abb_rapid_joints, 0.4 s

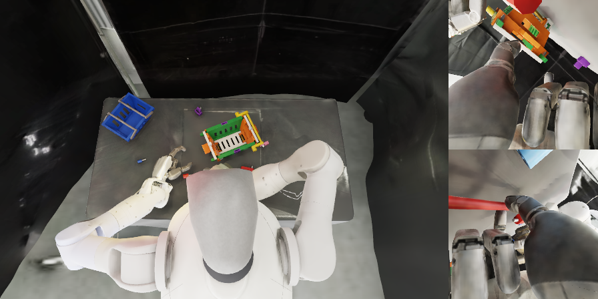R joints 92 -21 -50 111 -75 -44 -35, 295 77 49, -9 52 -85, -99 -17 0, 7, tips -43 -85 194, -41 -99 193, -25 -77 96, -5 -80 91, 13 -87 82. L joints 22 -60 23 100 -75 -44 9, 394 162 81, 40 -79 -46, 91 42 7, 58, tips -52 63 198, -51 132 199, -25 77 98, -4 79 93, 14 85 83. Camera 47 2 1210, 32 -1 -95, -3 -100 0
T_ROB_R: MoveAbsJ [92.4,-20.8,-49.9,110.9,-74.9,-43.7,-34.8], vmax, fine, tool0;
T_ROB_R: g_MoveTo 7.1;
T_ROB_R: Set_thumb [-42.7,-85.4,193.7];
T_ROB_R: Set_index [-41.1,-98.9,192.8];
T_ROB_R: Set_middle [-25.5,-77.5,96.4];
T_ROB_R: Set_ring [-5.3,-80.4,90.8];
T_ROB_R: Set_little [12.9,-86.5,81.5];
T_ROB_L: MoveAbsJ [22.2,-60.2,23.0,99.9,-74.7,-44.2,9.0], vmax, fine, tool0;
T_ROB_L: g_MoveTo 58.1;
T_ROB_L: Set_thumb [-51.8,62.7,198.4];
T_ROB_L: Set_index [-51.3,132.0,198.8];
T_ROB_L: Set_middle [-25.3,77.1,98.0];
T_ROB_L: Set_ring [-4.1,79.2,93.2];
T_ROB_L: Set_little [14.4,84.7,82.5];

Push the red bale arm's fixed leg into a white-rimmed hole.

T_ROB_R: MoveAbsJ [92.1,-28.9,-47.2,113.2,-67.0,-38.8,-20.2], vmax, fine, tool0;
T_ROB_R: g_MoveTo 0.0;
T_ROB_L: MoveAbsJ [23.1,-64.1,25.0,108.2,-69.2,-42.6,-0.4], vmax, fine, tool0;
T_ROB_L: g_MoveTo 46.8;
T_ROB_L: Set_thumb [-49.9,66.8,197.9];
T_ROB_L: Set_index [-49.9,128.5,198.5];
